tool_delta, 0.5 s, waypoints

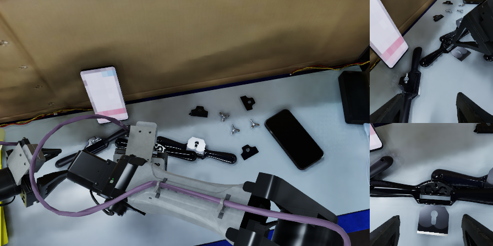R -86 672 223, 9 79 61, 99 -3 -11, 57. L -261 629 194, 74 44 51, 57 -1 -82, 50. Camera 739, 0 91 42, 100 0 0

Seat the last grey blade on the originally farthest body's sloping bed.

R502499501500497501501 L500500500500500500499
